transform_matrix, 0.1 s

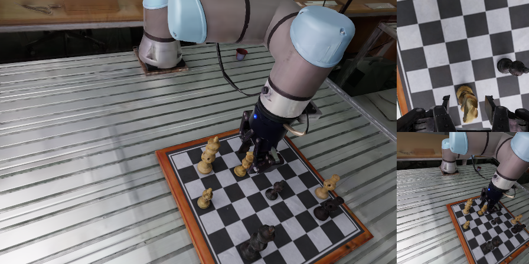R 519 23 74, -1 0 -100, 98 -17 -1, 52. Camera 722 -272 500, -55 39 -74, 42 89 16
matrix: 0.173 0.985 -0.007 0.519 0.985 -0.173 -0.003 0.023 -0.004 -0.006 -1.000 0.074; gripper: 0.052

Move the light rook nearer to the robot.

matrix: 0.175 0.985 -0.004 0.519 0.985 -0.175 -0.004 0.023 -0.004 -0.004 -1.000 0.094
